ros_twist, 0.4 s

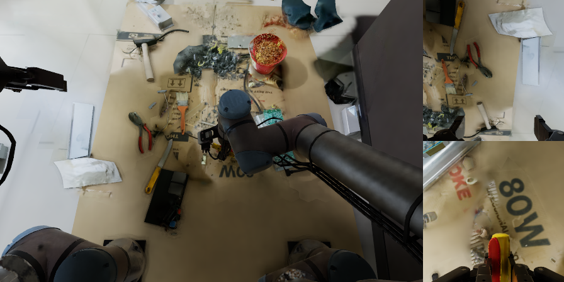R 371 -38 56, 0 0 -100, -91 41 0, 21. L 375 371 420, 46 2 -89, 0 100 2, 88. Camera 100 14 779, 39 1 -92, 1 -100 0

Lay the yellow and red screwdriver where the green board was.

right_twist: {linear: {x: 0.021, y: -0.001, z: -0.007}, angular: {x: 0.00, y: 0.00, z: 0.10}}
right_gripper: {position: 0.000}
left_twist: {linear: {x: 0.000, y: 0.000, z: 0.000}, angular: {x: 0.00, y: 0.00, z: 0.00}}
left_gripper: {position: 0.088}
